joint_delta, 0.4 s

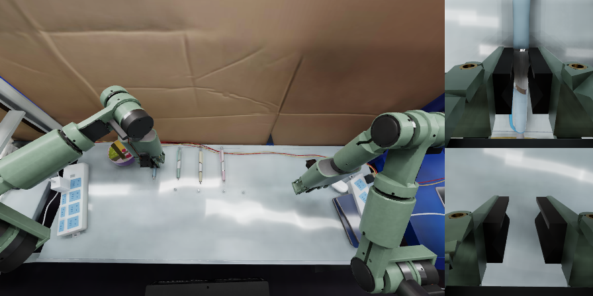R joints 142 -89 -73 -86 -3 136 -9, 488 -309 84, 0 0 -100, 17 -99 0, 20. L joints 16 91 -35 -40 -58 93 130, 606 183 20, -1 5 -100, -4 100 5, 10. Camera 332 -40 654, 47 -3 -88, -2 -100 2

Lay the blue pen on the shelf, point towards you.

R500500500500500500500502 L500500500500500500500511
